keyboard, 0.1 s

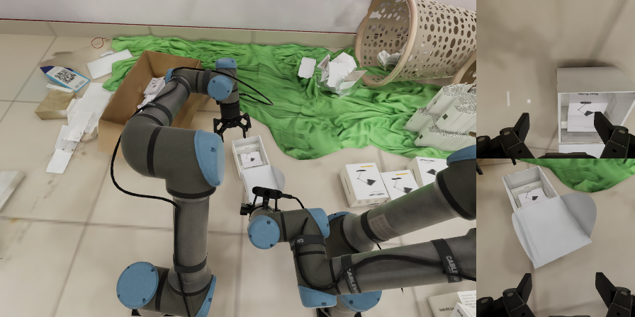R 86 910 362, 10 83 55, 98 1 -19, 85. L -19 938 671, 9 91 -39, 98 0 22, 88. Camera 1048, 0 85 53, 100 0 0

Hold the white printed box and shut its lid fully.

R> d2 f7 w1 x41 L> x40
